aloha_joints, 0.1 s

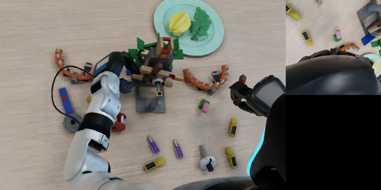R joints -30 -88 51 -26 -34 17 -32, 266 -168 136, 25 19 -95, 56 77 30, 13, tips -32 76 131, -33 95 124, -59 42 53. L joints -44 27 -20 21 7 22 -3, 351 85 79, -3 -86 -51, 100 -1 -3, 13, tips 23 74 117, 24 95 119, 54 44 49. Camera 6 210 728, 41 -20 -89, -6 -98 19
[-0.773, 0.464, -0.350, 0.362, 0.116, 0.379, -0.060, 0.13, 0.023, 0.074, 0.117, 0.024, 0.095, 0.119, 0.054, 0.044, 0.049, -0.520, -1.528, 0.891, -0.460, -0.586, 0.292, -0.563, 0.13, -0.032, 0.076, 0.131, -0.033, 0.095, 0.124, -0.059, 0.042, 0.053]

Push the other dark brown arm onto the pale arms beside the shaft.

[-0.773, 0.464, -0.349, 0.362, 0.116, 0.380, -0.060, 0.00, 0.023, 0.074, 0.117, 0.024, 0.095, 0.119, 0.054, 0.044, 0.049, -0.523, -1.459, 0.844, -0.542, -0.421, 0.378, -0.512, 0.00, -0.032, 0.076, 0.131, -0.033, 0.095, 0.124, -0.059, 0.042, 0.053]
